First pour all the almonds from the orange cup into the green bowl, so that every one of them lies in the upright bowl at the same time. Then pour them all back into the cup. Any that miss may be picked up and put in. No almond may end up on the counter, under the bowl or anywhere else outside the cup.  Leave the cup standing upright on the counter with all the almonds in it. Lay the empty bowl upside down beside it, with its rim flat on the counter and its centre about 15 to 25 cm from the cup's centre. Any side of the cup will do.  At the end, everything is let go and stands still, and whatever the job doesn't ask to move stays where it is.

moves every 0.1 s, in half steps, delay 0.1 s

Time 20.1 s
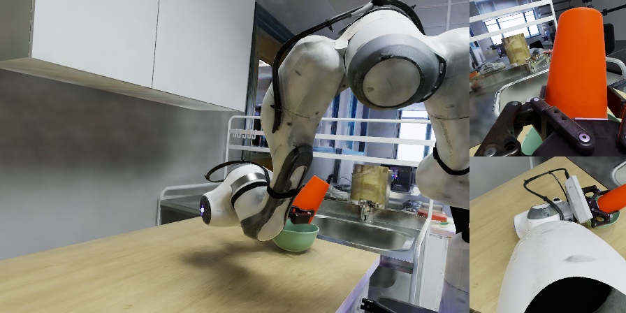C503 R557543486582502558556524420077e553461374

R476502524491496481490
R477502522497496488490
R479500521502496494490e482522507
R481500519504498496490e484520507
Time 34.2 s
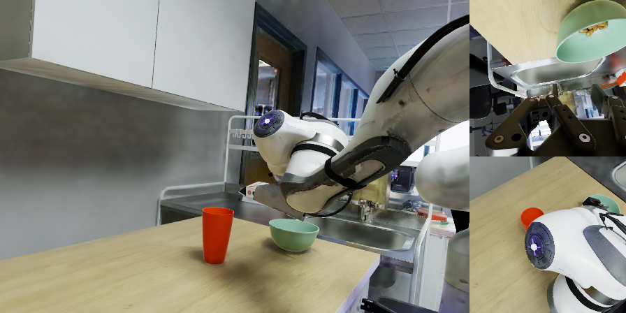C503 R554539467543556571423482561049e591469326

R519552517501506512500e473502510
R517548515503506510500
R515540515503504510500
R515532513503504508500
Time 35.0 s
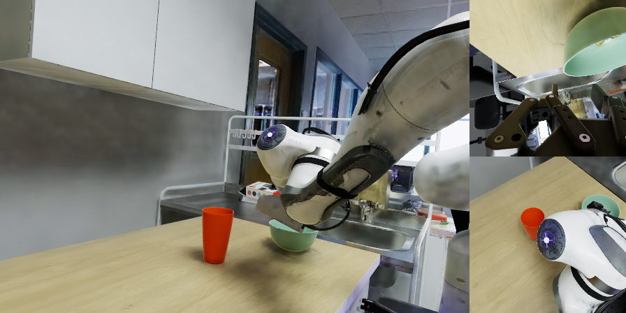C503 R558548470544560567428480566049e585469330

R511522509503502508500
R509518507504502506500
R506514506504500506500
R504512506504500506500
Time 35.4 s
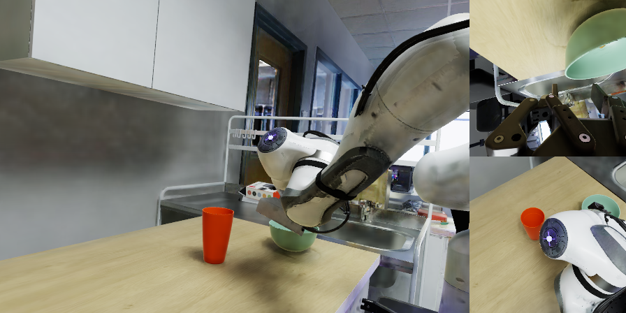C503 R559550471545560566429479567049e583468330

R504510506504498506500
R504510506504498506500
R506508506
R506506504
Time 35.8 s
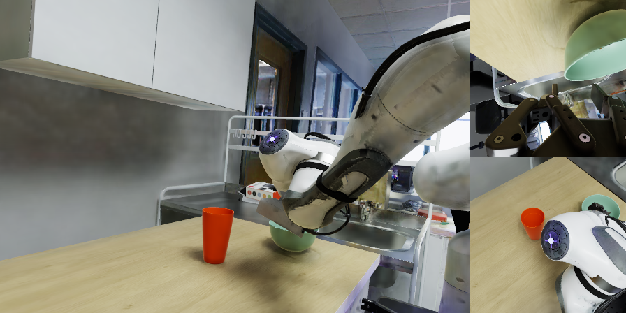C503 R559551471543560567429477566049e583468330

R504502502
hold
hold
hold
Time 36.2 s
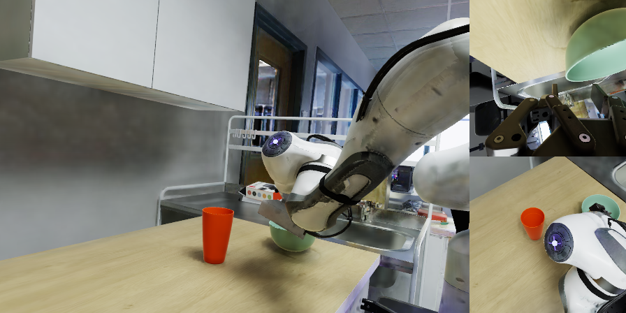C503 R559551471543560568429476566049e583469330

hold
R504512506500500500493
R509526513500500500493
R511526513500502500493
R513530517498502498495
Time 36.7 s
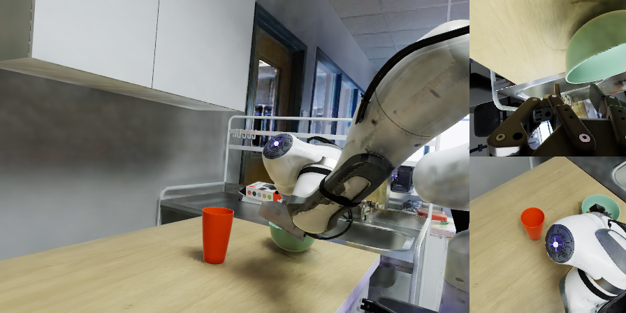C503 R560553472542560568429475566043e582469331

R511528519
R509528517
R507522514
R507520510
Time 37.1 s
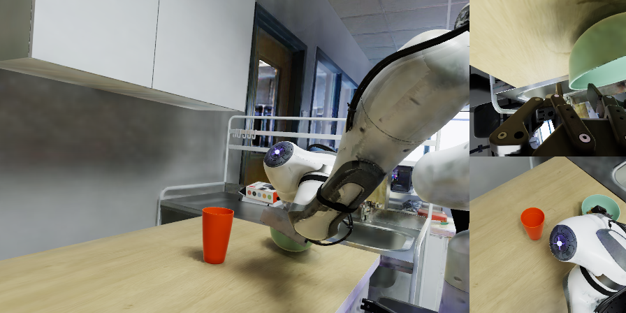C503 R562557475543560568429476566039e578469333

R505518508
R505518508
R507518510
R507520512
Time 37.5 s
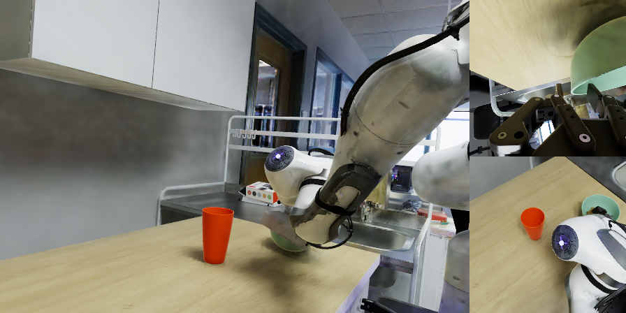C503 R563559476543560568429476566039e576469335

R507518510
R504512506
R502508504
R500504502
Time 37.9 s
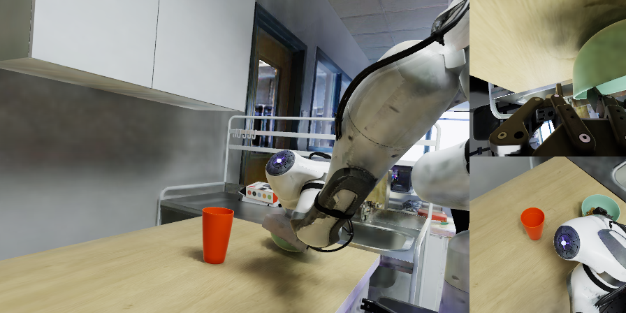C503 R564561477543560568429477566039e573469336

Re496506498
R500504500500500500461e498506498
R500502502500500500461
R500498504500500498464
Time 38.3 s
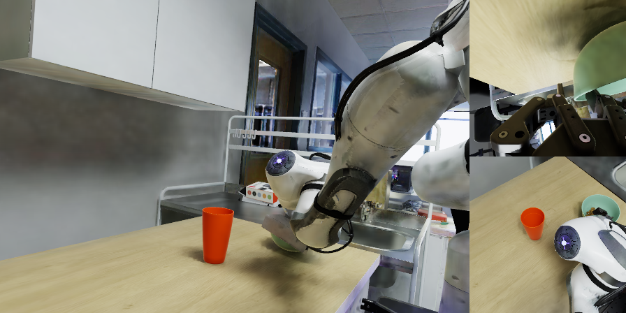C503 R563562477543560567429476567030e573469336

R500498504500500500475
R498498502500500500485
R498498502500498498493
R498498502500498498493
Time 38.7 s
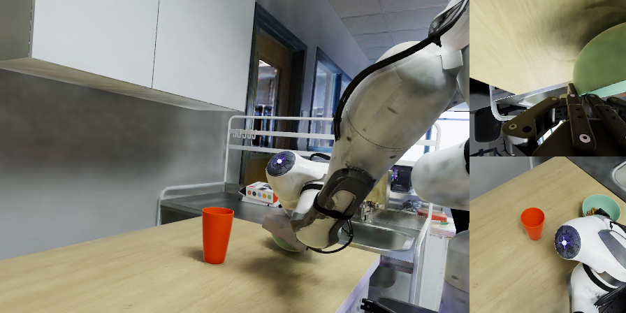C503 R564562477543560567430476567007e573469336

R498498502500498498493
hold
hold
hold
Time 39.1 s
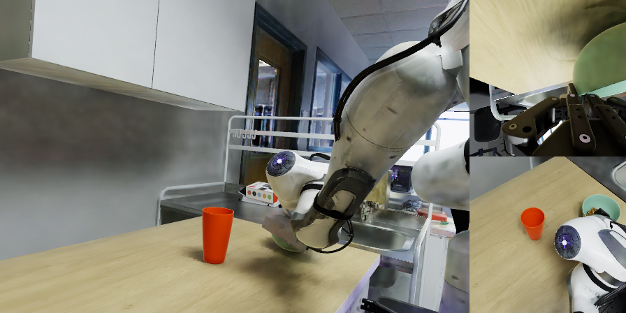C503 R564562477543560567429476567007e573470336

hold
hold
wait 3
R488464497500494496493
R478428494497490492493
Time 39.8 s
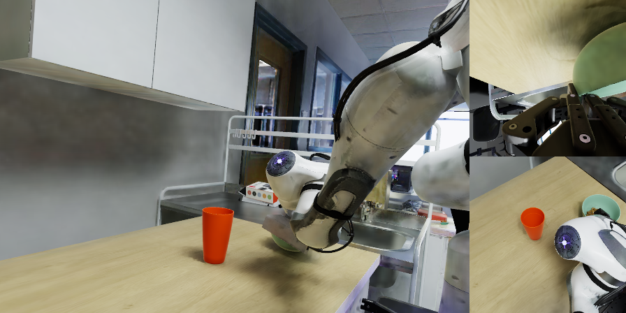C503 R563561477543560567428477566007e574469336

R469406490495480484493
R469396482492474476493
R470406476492470468493
R474414474492466464493
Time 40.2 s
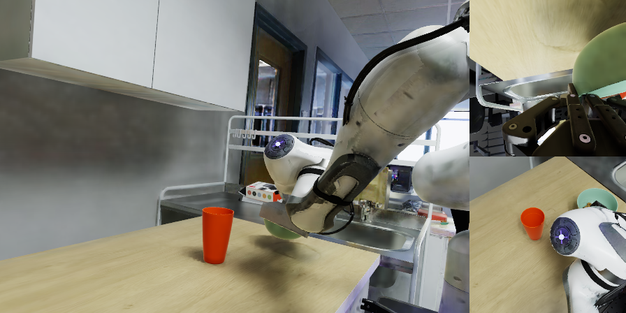C503 R557551477538560570420484558007e579468333

R474420476491466462493
R476422478491466460493
R474424478491466460493
R472426478493466460493
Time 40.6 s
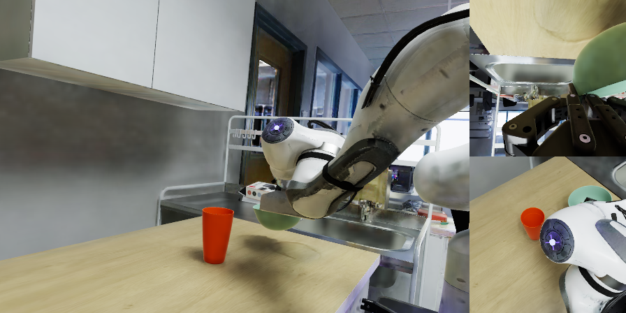C503 R551540475533557575409500540007e586466330

R472428478493466460493
R470428478493466458493
R470430478493466458493
R468432476495466458493
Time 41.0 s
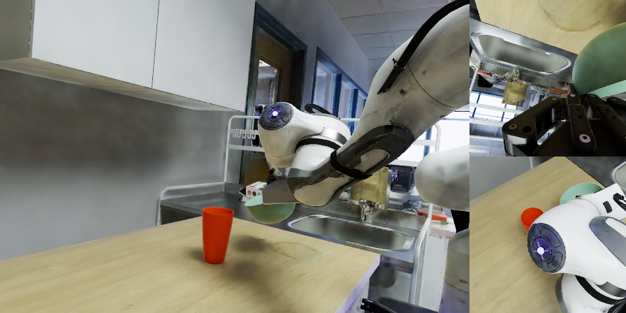C503 R543531472528553580404519521007e592465329

R468436476495468458493
R466440476495468456493
R464442476495468456493
R462446476495468456493
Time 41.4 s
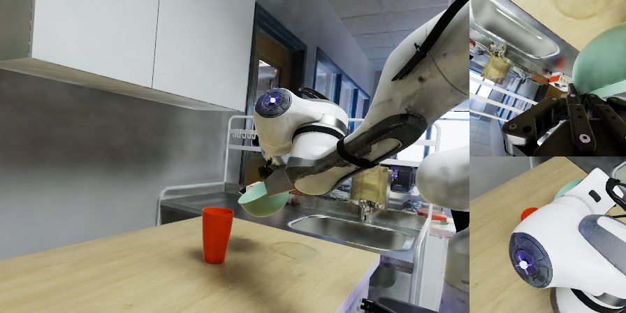C503 R535522470522549584408538501007e597463328

R464454476495472458493
R468466478494476464493
R475474482494480468493
R489484489495488478493
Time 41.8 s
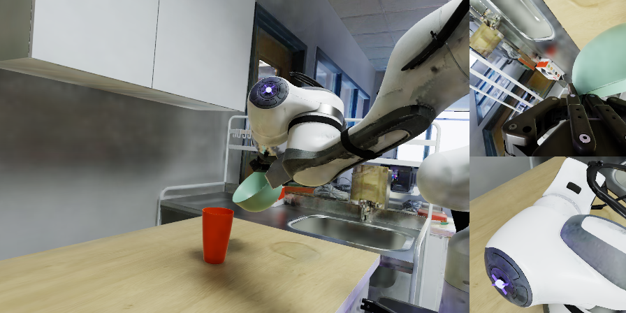C503 R527515466516545588418555486007e599462328

R495488490495492480493
R497492492495494482493
R497492492495494484493
R497494490497494484493
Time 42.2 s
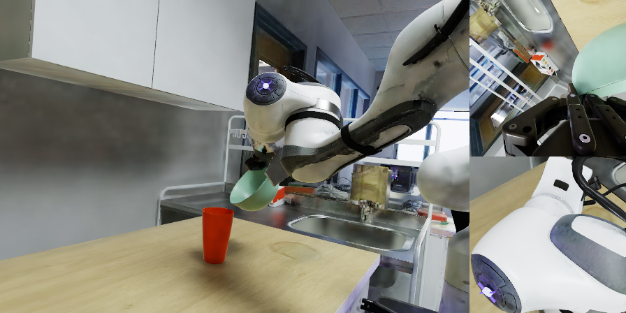C503 R523513465513545589424562480007e600461329

R497494490497494486493
R497494490497494486493
R497496492497494486493
R504498494497498488493
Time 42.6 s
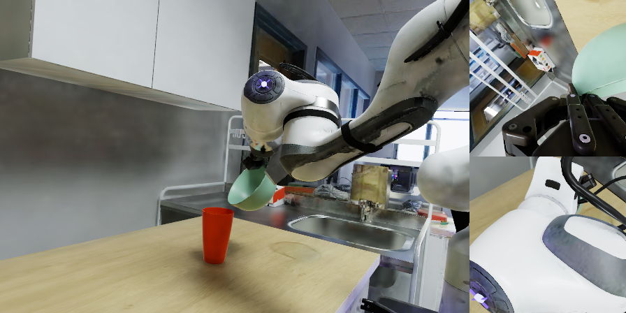C503 R520512464512544589429566477007e600460329

R508500497497500492493
R512500497498502494493
R512500499498502496493
R512500499
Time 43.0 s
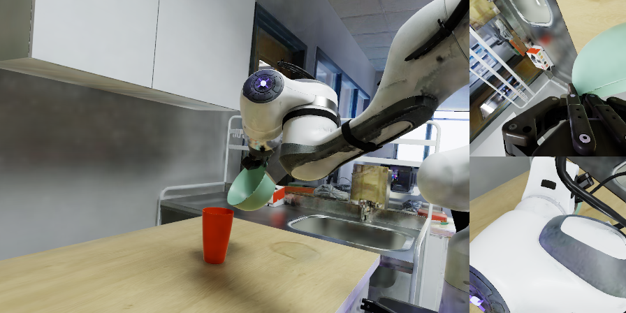C503 R519512464511544589431568475007e600460330

R512500499
R512500497
R510500497
R506500498
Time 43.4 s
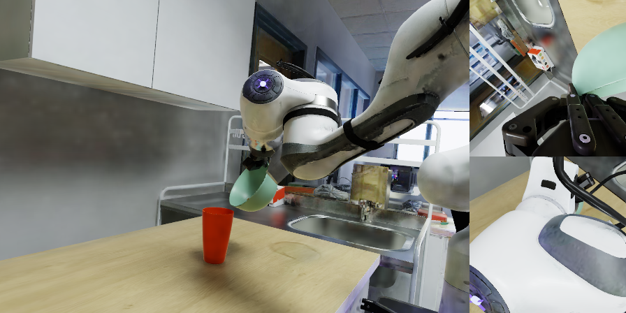C503 R520512464512544589432569475007e601458330

hold
hold
hold
hold
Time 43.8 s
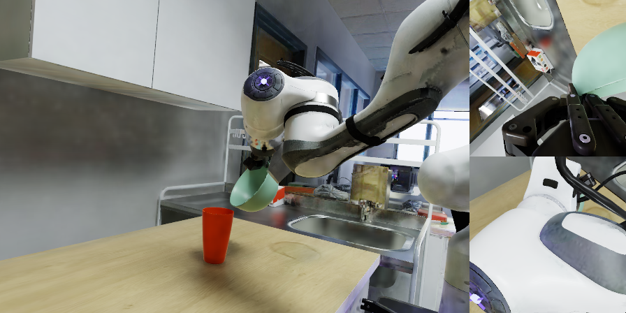C503 R521513463512545588432568475007e602457331

hold
hold
R477488492507500485493
R455480483514498471493
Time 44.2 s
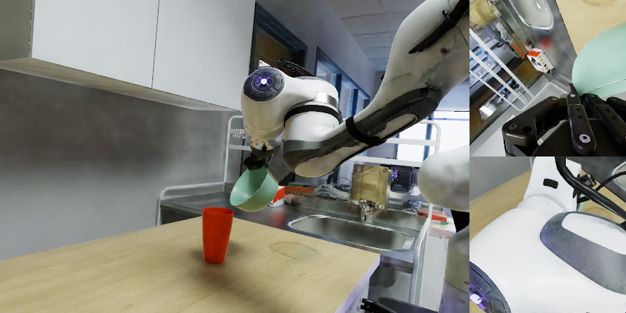C503 R521512463513545589432569475007e601457331

R432476477517496461493
R422478479519496455493
R425482487517498455493
R431484493517498455493
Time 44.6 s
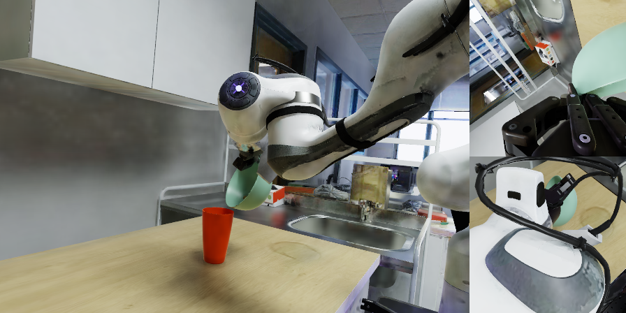C503 R513509458517535592444580480007e597459331

R442488496515500459493
R448492498513500461493
R458494499512500467493
R464496500512500469493
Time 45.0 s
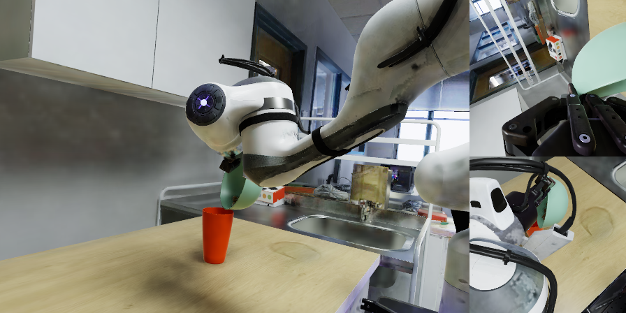C503 R505508456522526594458590485007e590462332

R470498502510500473493
R474498504508502477493
R478500505507502480493
R480500505507502481493
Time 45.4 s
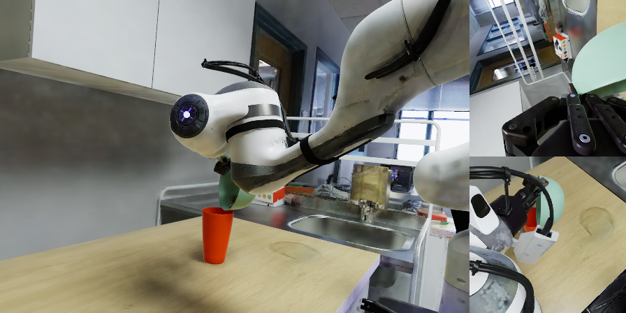C503 R502508454524520595467594489007e586464332

R480502507507500481493
R480502507505500482493
R482502507505500482493
R482502507505502482493
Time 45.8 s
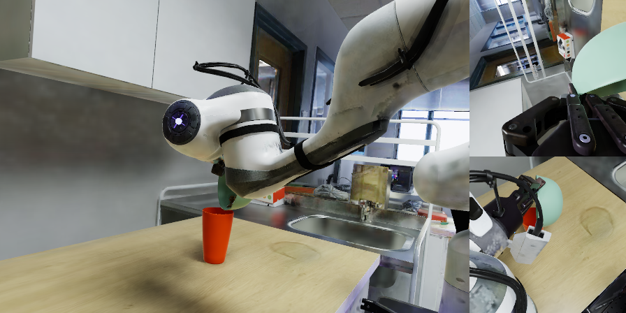C503 R500507454525517595472595491007e584466332

R482502507505502484493
R480504505505502484493
R480504507505502484493
R480504507507500481493
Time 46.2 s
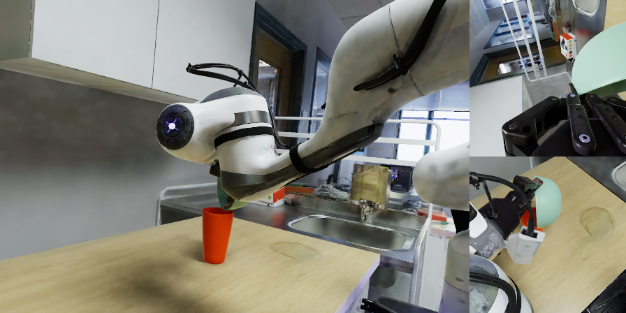C503 R499507453526514596476597492007e582467332

R480504507507500481493
R482504507505502482493
R482506505505502484493
R480506505505502484493
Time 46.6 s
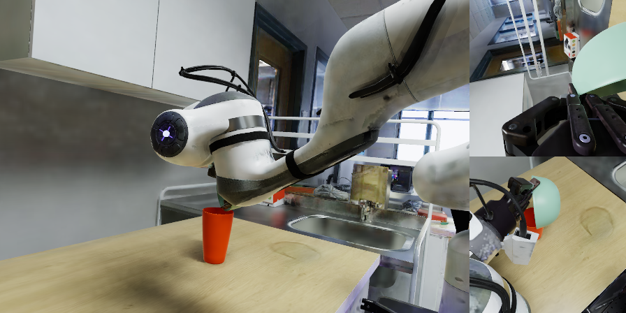C503 R497507453526511596480598494007e581469332

R480506507505502484493
R480506507505502482493
R480506507505502482493
R480506507505502482493
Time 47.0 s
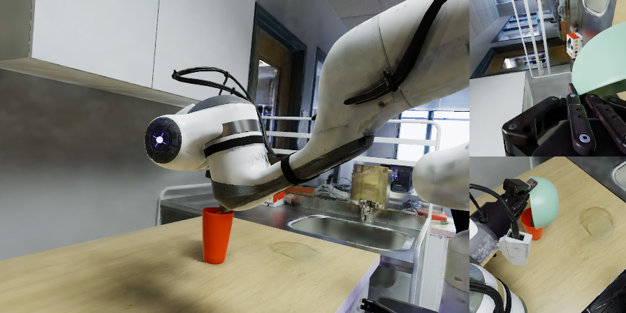C503 R496507452527508596484599496007e579470332

R480506507505502482493
R480506507505502484493
R480506507505502484493
R480506507505502484493
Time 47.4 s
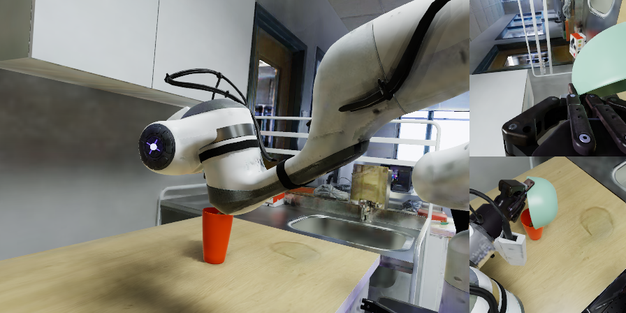C503 R494507451527505596489599498007e578472332

R480508507505502482493
R480508507505502482493
R478510507505502482493
R476510506505502480493
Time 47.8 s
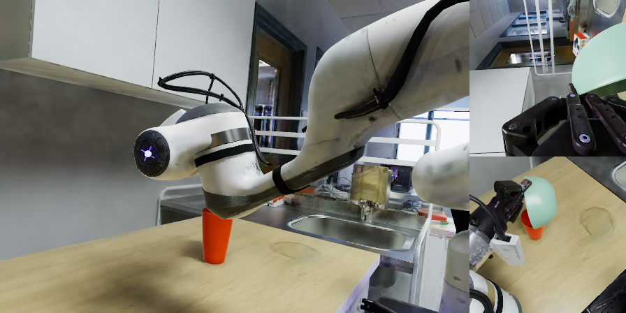C503 R493507451527502596493600500007e577473332

R474510506505502480493
R474510506506502478493
R470512504506502476493
R468514502508502471493
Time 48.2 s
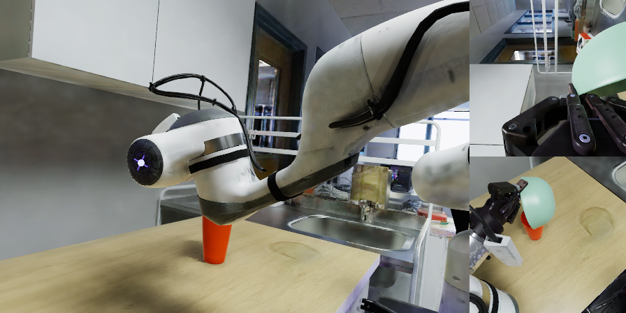C503 R490507450527498596499600502007e575475332

R464516500510502469493
R462518501510502467493
R466516502510504471493
R468516504508504473493
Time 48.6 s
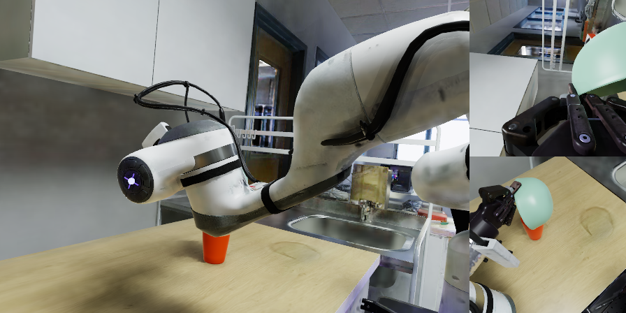C503 R487508448526491596510599506007e572479332

R470514506508504475493
R470514506506504476493
R472516506506504476493
R472516506506504476493
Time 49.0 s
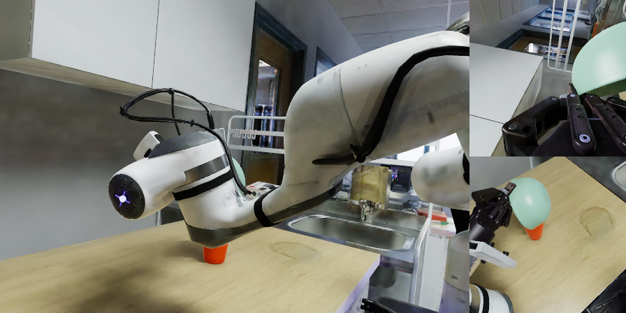C503 R483509447525485596519598510007e570483332

R478516507505504482493
R483514509503504486493
R487514511501504488493
R491512513499504490493
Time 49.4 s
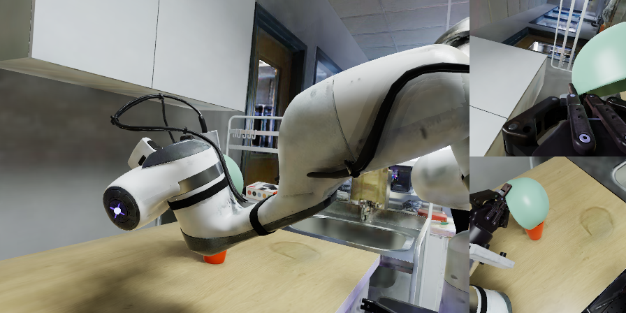C503 R481509446524481595524596513007e568485332

R491512513499504490493
R493512513499504492493
R493512513500502494493
R495510508
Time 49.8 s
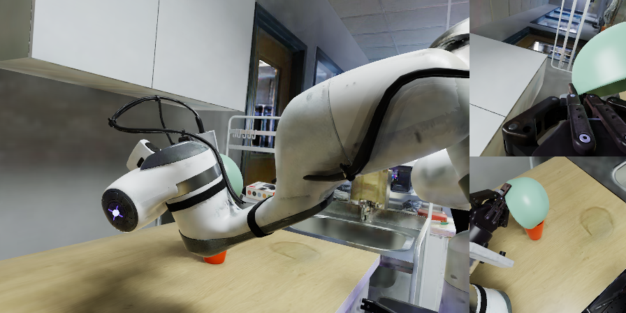C503 R481510447525481595527596512007e567486332

R496506502
hold
hold
hold
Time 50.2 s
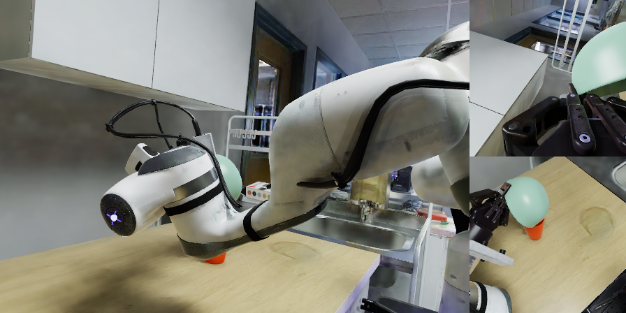C503 R480511448525479595529595513007e566487333

R504502500
R506502500
R506502500
R504502500
R504500500
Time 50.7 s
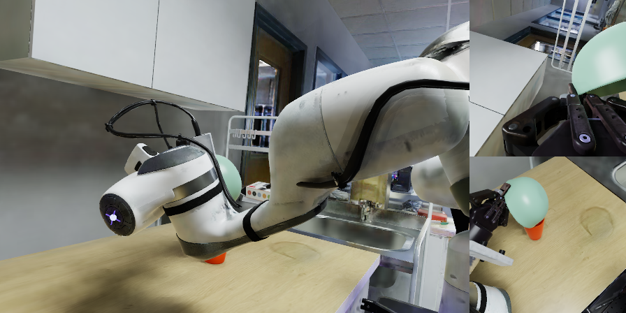C503 R480511448525480595528595513007e566488333

hold
hold
hold
hold
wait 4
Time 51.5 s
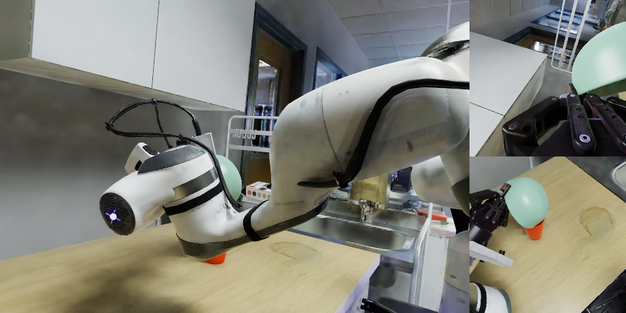C503 R480511448525480595528595513007e566487333

hold
hold
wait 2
R477474480496498494493
R455446459491496489493
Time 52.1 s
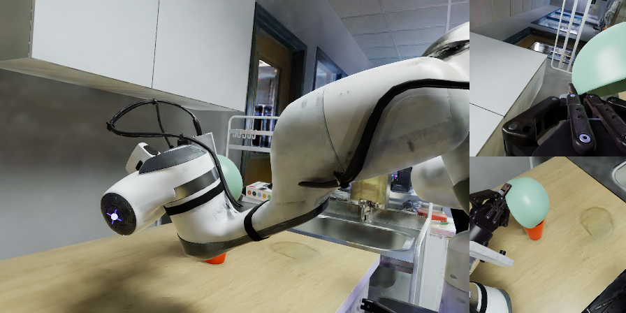C503 R480510448525480595528595513007e567487333

R434446440489494483493
R423458431487494479493
R434476438489496481493
R438502442491496479493
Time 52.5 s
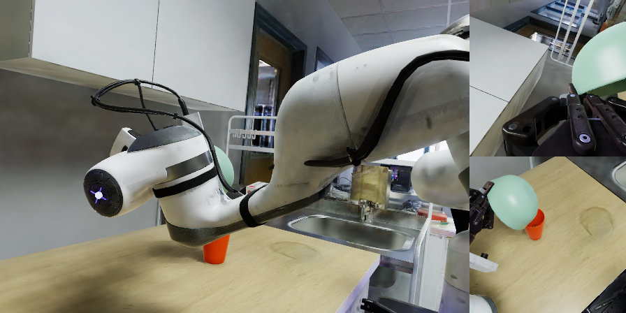C503 R472504440519484597535593508007e568484333

R440528444490496477493
R438544444490496475493
R440558450490498475493
R443566456488498475493
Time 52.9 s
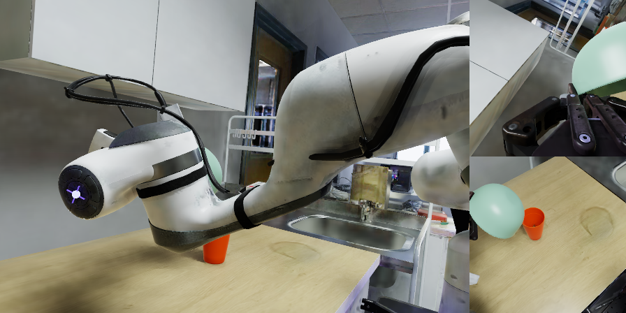C503 R464508431512488598546589505007e568484333

R443570460488498475493
R458550473493500482493
R462554476493500482493
R464562476495498480493
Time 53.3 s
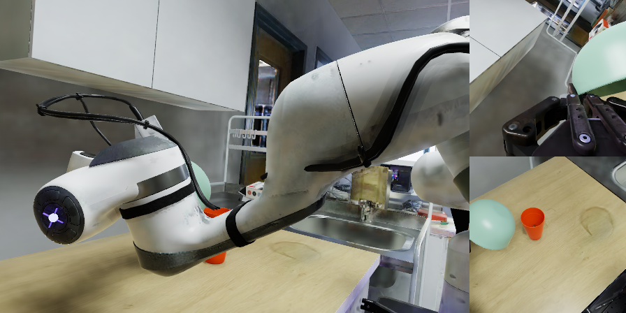C503 R458517425507493599556583502007e565485335

R460578473493496478493e471542512
R466560478497498484493
R465566482497496484493
R461576485497494482493
